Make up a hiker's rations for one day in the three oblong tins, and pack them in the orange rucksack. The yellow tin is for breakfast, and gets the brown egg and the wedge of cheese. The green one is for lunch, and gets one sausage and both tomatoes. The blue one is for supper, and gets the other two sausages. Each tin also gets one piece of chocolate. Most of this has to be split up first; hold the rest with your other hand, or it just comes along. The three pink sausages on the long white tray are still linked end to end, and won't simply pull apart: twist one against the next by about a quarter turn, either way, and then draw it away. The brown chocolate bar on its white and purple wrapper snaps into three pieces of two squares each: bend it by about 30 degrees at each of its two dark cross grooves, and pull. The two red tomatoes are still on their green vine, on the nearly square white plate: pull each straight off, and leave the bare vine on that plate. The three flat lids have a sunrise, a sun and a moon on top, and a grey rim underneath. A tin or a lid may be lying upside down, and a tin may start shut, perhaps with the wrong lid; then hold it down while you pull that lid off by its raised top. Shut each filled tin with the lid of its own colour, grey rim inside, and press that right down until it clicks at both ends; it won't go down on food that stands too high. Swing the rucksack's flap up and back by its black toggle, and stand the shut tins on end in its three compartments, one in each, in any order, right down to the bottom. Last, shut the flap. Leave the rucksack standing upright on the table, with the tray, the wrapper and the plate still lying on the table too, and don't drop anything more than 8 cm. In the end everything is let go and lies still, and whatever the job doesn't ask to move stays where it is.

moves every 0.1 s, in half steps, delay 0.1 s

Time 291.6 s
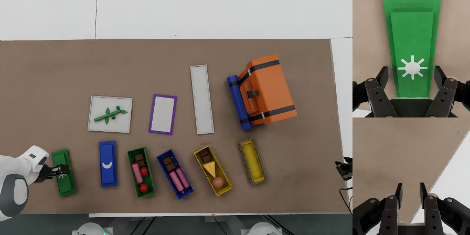C583 R652680232512599508587486547031e606579119 L377712215505598481596500528072e404577136

L508514506
L507512508
L507512508
L507512508
L507510508
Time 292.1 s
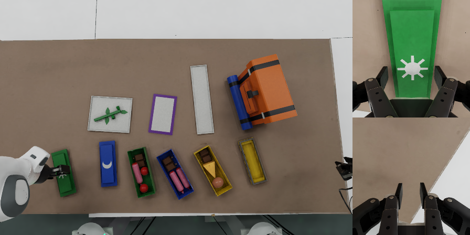C583 R652680232512599508587486547031e606579119 L377713215506598481596500528072e404577136

L505506509
L503500510
L502498508
L501496504
hold
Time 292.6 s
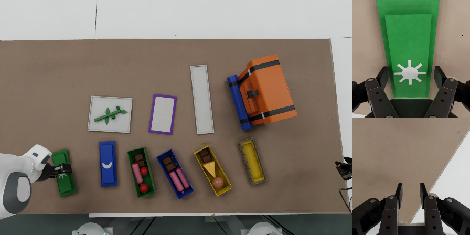C583 R652680232512599508587486547031e606579119 L378715216507598480596499527072e403577139

L499496498
L499496496
L501498496
L501498496
L501498496
L499498496
L499498498
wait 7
L499498498501502502460
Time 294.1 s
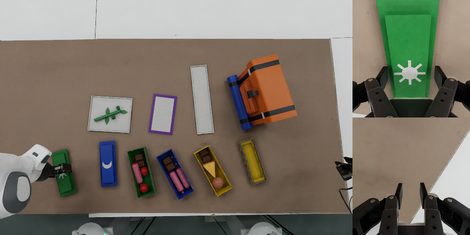C583 R652680232512599508587486547031e606579119 L378714216507598480596499528072e403577139

L499498498501502502460
L499498498501502502460
L499498498501502502460
L499498498501502502460
L499498498501502502460
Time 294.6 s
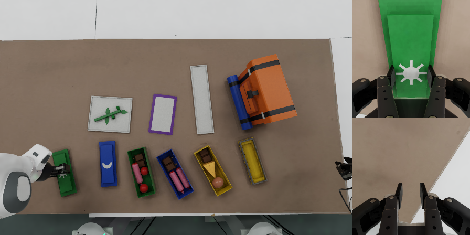C583 R652680232512599508587486547031e606579119 L378714216507598480596499528051e403577139

L497498499501502502460
L497498497
L497500497
L497500497
L498502494
